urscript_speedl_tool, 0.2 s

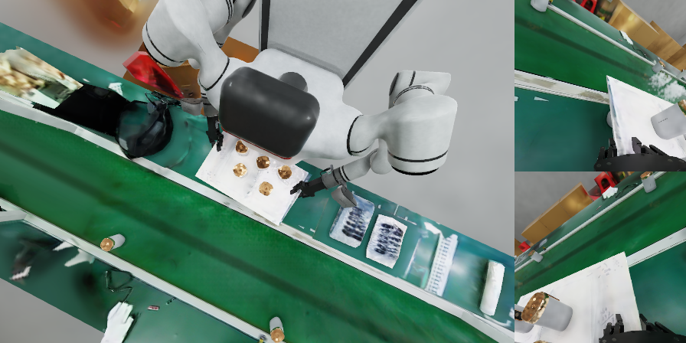R -174 796 188, 0 64 -77, -73 52 44, 28. L 156 796 -8, -69 64 -33, -71 -53 47, 30. Camera 896, 0 99 10, 100 0 0

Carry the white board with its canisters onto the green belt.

speedl(in_tool([0.017, -0.019, -0.019, 0.00, 0.01, 0.00]), a=5) # right
rq_move(166) # right
speedl(in_tool([0.018, 0.017, -0.025, 0.00, 0.00, 0.00]), a=5) # left
rq_move(157) # left
